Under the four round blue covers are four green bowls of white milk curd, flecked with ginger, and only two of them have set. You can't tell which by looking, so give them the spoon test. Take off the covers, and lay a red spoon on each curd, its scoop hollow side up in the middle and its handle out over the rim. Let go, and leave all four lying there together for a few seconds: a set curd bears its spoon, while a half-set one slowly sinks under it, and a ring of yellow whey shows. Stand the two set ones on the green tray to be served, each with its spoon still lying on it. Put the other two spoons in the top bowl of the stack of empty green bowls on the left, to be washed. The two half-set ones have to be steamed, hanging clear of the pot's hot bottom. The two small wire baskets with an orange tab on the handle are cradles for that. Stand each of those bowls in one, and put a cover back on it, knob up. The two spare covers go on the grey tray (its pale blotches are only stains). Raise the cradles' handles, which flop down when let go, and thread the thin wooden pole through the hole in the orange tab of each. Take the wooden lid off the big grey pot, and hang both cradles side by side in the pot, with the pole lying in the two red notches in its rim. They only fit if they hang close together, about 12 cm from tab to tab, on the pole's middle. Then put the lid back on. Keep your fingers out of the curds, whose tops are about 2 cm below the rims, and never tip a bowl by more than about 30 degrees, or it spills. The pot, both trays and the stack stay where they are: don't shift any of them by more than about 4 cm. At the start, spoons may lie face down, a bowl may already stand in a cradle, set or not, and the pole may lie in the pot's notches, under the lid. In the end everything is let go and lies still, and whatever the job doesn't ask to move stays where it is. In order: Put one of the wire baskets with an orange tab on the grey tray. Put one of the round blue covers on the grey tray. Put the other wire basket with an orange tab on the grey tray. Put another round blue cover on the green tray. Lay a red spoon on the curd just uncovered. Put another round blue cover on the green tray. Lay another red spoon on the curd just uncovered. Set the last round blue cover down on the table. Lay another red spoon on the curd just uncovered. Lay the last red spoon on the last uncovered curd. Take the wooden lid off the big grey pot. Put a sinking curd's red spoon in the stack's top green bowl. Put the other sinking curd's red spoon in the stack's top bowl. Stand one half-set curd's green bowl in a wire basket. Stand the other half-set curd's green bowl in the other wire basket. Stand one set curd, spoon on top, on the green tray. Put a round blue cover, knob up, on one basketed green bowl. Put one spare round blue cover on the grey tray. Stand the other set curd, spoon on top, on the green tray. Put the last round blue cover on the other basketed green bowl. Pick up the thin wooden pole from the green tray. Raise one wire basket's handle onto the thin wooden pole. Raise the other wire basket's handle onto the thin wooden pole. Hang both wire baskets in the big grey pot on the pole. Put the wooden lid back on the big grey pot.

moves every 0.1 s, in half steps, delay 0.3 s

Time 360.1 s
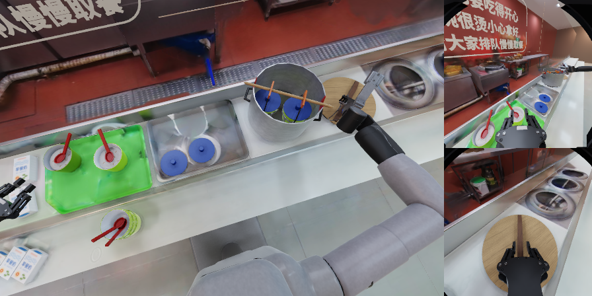C570 R641696374546559566582500443030e631636255 L376633273545526585588500453030e397640157

hold
R504508507500500500516
R509516515500500500516
R513522516498502500511
R510518511
R508516510
R510518511
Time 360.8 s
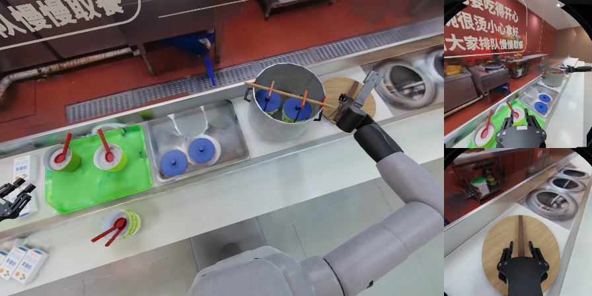C570 R642698376546559566582500443044e630636257 L376633273545526585588500453030e397640157

R512518511
R510516509
R508514508
R506514508
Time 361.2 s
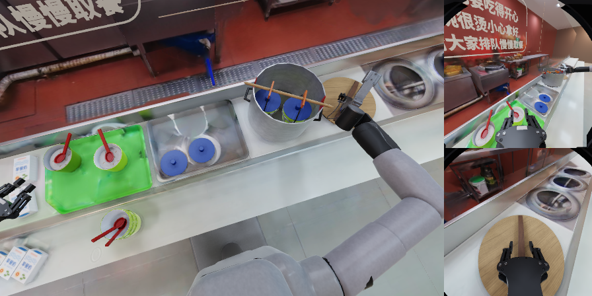C570 R643701379547559566582500442046e628637260 L376633273545526585588500453030e397640157

R506514508
R505510505
R504506501500500500460
R502502500500500500460
